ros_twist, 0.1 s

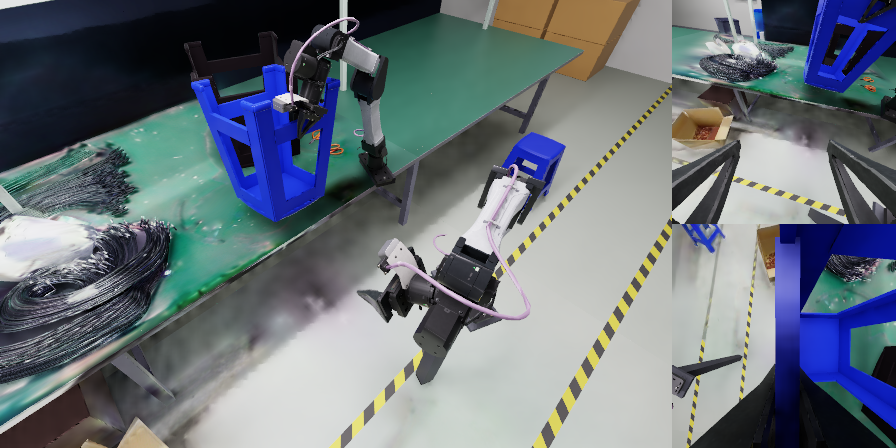R 341 -128 383, 46 23 -86, 44 -90 -1, 12. L 315 340 313, 50 -77 -40, -82 -57 7, 89. Camera 520 689 895, -23 -65 -73, -94 34 -1

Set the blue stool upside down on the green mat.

right_twist: {linear: {x: 0.013, y: -0.026, z: -0.005}, angular: {x: -0.11, y: -0.01, z: 0.00}}
right_gripper: {position: 0.000}
left_twist: {linear: {x: 0.000, y: 0.000, z: 0.000}, angular: {x: 0.00, y: 0.00, z: 0.00}}
left_gripper: {position: 0.090}
